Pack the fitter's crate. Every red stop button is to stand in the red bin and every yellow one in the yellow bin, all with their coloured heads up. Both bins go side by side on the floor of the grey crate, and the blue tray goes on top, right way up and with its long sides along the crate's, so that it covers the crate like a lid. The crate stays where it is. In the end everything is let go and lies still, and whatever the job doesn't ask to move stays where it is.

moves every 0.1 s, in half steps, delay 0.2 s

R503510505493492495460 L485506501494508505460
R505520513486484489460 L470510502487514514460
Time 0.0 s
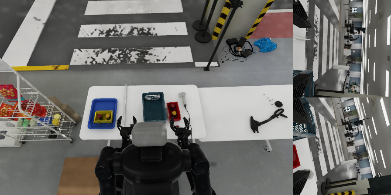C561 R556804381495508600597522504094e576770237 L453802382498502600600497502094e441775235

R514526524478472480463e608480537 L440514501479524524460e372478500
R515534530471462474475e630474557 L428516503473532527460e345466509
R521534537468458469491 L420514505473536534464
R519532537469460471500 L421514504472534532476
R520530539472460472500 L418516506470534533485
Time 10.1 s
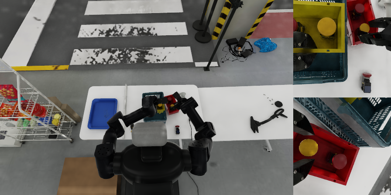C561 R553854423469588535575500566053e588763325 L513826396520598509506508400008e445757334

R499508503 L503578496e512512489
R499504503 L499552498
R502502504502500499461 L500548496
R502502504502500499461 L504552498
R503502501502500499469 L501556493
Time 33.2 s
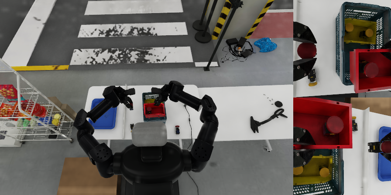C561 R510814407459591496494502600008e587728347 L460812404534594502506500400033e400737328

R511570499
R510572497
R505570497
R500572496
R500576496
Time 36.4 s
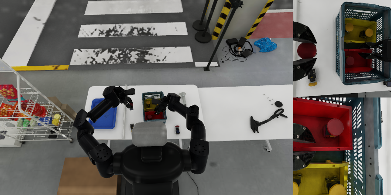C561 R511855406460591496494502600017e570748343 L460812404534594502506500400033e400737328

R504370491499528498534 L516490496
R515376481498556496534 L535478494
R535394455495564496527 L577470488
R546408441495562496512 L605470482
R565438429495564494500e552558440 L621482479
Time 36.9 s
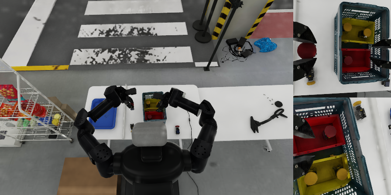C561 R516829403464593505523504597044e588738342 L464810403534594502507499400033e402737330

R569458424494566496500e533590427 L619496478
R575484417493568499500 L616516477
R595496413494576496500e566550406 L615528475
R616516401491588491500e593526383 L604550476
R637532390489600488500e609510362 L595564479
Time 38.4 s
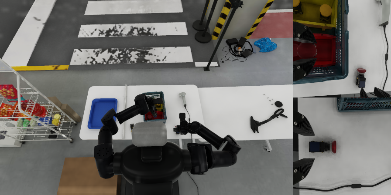C561 R564853361501598521600499499051e618754295 L513832395534594502506500400033e435752336

hold
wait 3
R500520504 L497530499
R499542507 L497556499
R498550505 L493574495
R499546507 L495572496
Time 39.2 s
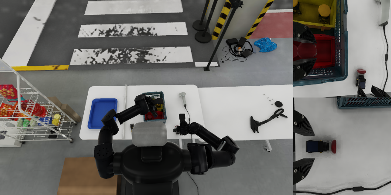C561 R564859361501598521600500499051e616756295 L514835395535594502506501400033e436753336

R499536507 L496560497
R498528505 L496550497
R498520505 L497536499
R500518504 L497530499
R499514503 L500522500
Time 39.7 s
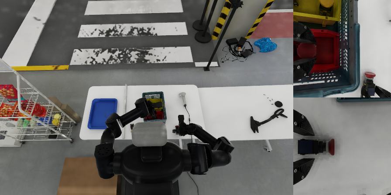C561 R564868363501598521600500498051e612760296 L513850395535594502506500400033e440757333

R498510501 L499520498
R498504501501500502460 L497514499
R499502503501500502460 L497512499
R501502502500500500465 L498506501502498499514
R501502497500500500481 L498504501502498499514
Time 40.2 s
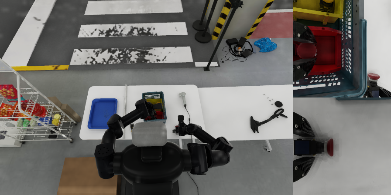C561 R563870364500598521600500498037e610762297 L513855395535594502506500400033e443758332

R501502497500502500481 L497502499500500500511e496492506
R501502497500500500481 L496500502500500500505e497490508
L492500506
L491500505
L496500500
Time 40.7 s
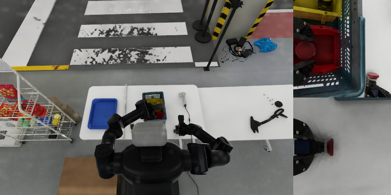C561 R563870364500598522600501498029e611761297 L514855394535594503506501400045e443758333

hold
hold
hold
hold
hold
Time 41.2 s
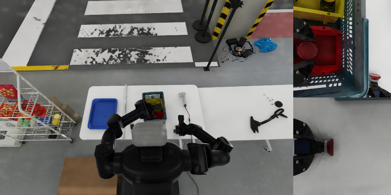C561 R563870364500598522600501498029e611761296 L513855395535594503506500400045e442758333

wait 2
R499480498505498502490 L495474503
R499456498512496505490 L490448507
R498412501523490511490 L483406520
R497380504531488513490 L479378524
R486370507534486514490 L478362531486488489511
R471374510534486514490 L479362529470476481511
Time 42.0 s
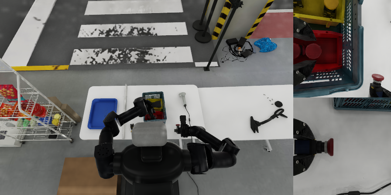C561 R564858364494594533600505503029e618753292 L509843396534594502506499400045e436753335

R452382520534486514490 L473362539468470481509
R437390530534484514490 L471364540466470481500
R420406541534484514490 L474364538465470480500
R414416551534486514490e488532490 L476364537465468480500
R401430557533488517490e472564489 L488396529474476484500
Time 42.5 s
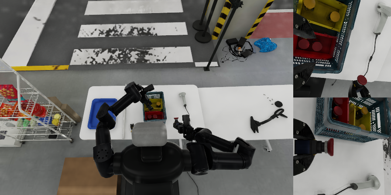C561 R554828371478578559597514518029e628737286 L503810401549586484524470408056e431740342

R399440562535488516490 L496426522483484488500
R394454565534488514490 L504466507490492494500
R392464566532488515490 L501488506
R389476568533486517490
R391484569535488516490 L504500498
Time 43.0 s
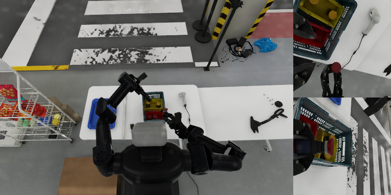C561 R529813386462553576592517535029e620752285 L500791406560577479533451419056e434729346

R416498552525492510490 L504500498
R439506538515494508490 L504498498
R473504523509496504490 L504498498
R493502508
hold
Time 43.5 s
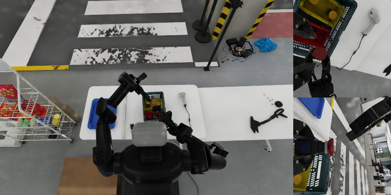C561 R508810398450530581587517547029e605768289 L500791406561577479533451419056e434729346

hold
hold
L517514494
L534528487499502503500
L538534483
L528536488
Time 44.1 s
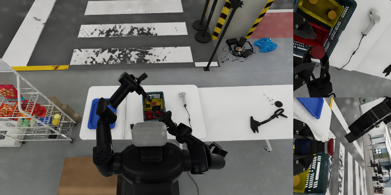C561 R507810399450529581587517547029e604769290 L503792405561577479533451419056e435730346

L514534493
L514526493
L512518496
L508516498
L504512500
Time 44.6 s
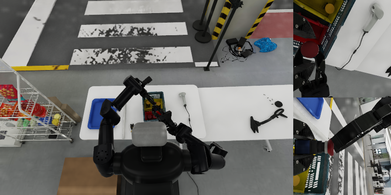C561 R507810399450529581587517547029e604769290 L510799402560577477533451419056e440733346

L503510501
L501506502498498501460
L498506501498498501460e499490503
L496504502500500500466e495490503
L496500500500502500482
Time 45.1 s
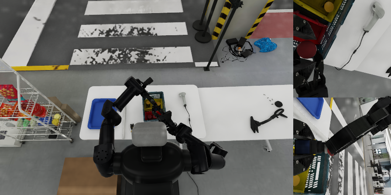C561 R508811399450529581587516547029e604769290 L511801402560577477533451420042e441734346

L497500499500500500483
L497500499500500500483
hold
hold
hold
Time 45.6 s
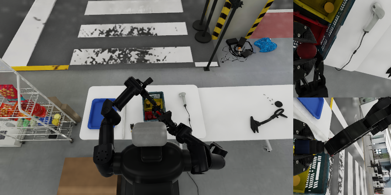C561 R508811399450529581586516547029e604769290 L511801402560577477533451419033e441733346

hold
hold
hold
R500500500500502500524
R500500500500502500524
R500498500500500500520
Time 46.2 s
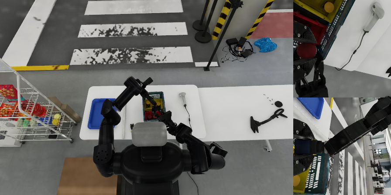C561 R507811399450529581587516547030e604769290 L511801402560577477533451419033e440733346

R501500497500500500510
R513494478
R526486458
R553486441484494486500 L510518497510504502490
R574488433468490472500 L519538493519510502490
